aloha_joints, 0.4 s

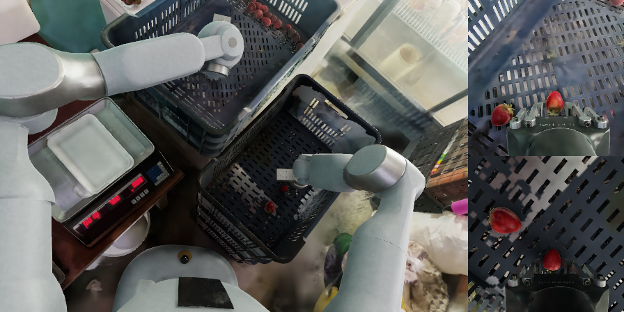R joints -167 -68 45 65 57 -9 -18, 422 -366 -146, 1 -11 -99, 100 5 0, 37. L joints 156 73 -107 -69 -151 28 -61, 670 10 219, 42 -2 -91, -3 -100 1, 37. Camera 140 45 989, 33 -15 -93, 8 -98 19
[2.726, 1.279, -1.860, -1.196, -2.632, 0.488, -1.059, 0.37, -2.922, -1.189, 0.792, 1.138, 0.989, -0.157, -0.319, 0.37]

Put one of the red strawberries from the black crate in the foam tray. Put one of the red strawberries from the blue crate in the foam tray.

[2.726, 1.282, -1.859, -1.196, -2.631, 0.489, -1.056, 0.28, -2.918, -1.196, 0.774, 1.141, 1.002, -0.153, -0.306, 0.29]
